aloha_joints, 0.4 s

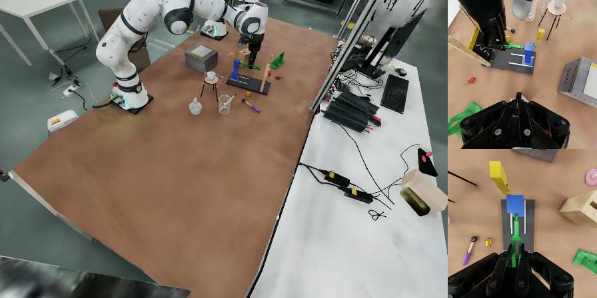R joints 26 48 30 -75 -26 120 -128, 512 23 139, 2 2 -100, -14 99 2, 23. L joints -27 -3 -15 -144 -27 156 55, 392 174 195, 11 -32 -94, -95 -30 0, 0. Camera 860 -1147 876, -22 54 -81, 89 46 7
[-0.473, -0.060, -0.253, -2.517, -0.464, 2.719, 0.957, 0.00, 0.448, 0.836, 0.518, -1.312, -0.446, 2.086, -2.242, 0.26]

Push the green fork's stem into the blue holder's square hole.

[-0.473, -0.060, -0.254, -2.517, -0.464, 2.719, 0.955, 0.00, 0.441, 0.817, 0.523, -1.347, -0.448, 2.099, -2.232, 0.00]
